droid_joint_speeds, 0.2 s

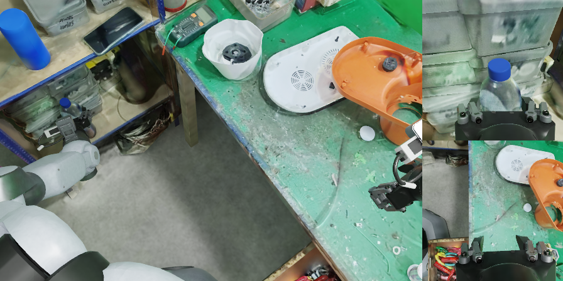R joints 99 76 -126 111 107 -27 -33, 436 -72 323, 23 20 -95, 95 -27 17, 59. L joints 64 -50 0 -38 -92 -23 -22, 272 738 -253, 37 72 -59, 89 -46 0, 67. Camera 107 26 999, 28 23 -93, 64 -77 0

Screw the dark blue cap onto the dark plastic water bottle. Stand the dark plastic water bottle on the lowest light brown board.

[0.00, 0.00, 0.00, 0.00, 0.00, 0.00, 0.00, 0.33, 0.00, -0.01, 0.00, 0.00, 0.00, -0.01, 0.00, 0.50]
